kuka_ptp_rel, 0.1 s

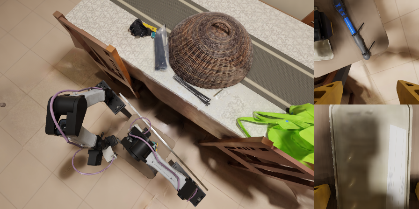R joints 96 164 66 26 2 9, -32 54 -293, 1 29 -96, 100 -6 -1, 93. L joints -136 117 41 -11 -3 -35, -190 117 -110, -1 -7 -100, -98 18 0, 59. Camera 35 -62 809, 17 18 -97, 74 -68 0

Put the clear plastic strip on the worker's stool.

R: PTP_REL {A1 -0.31, A2 -4.25, A3 -3.35, A4 -1.68, A5 0.07, A6 0.20}
R: GRIP(94.4)
L: GRIP(59.8)
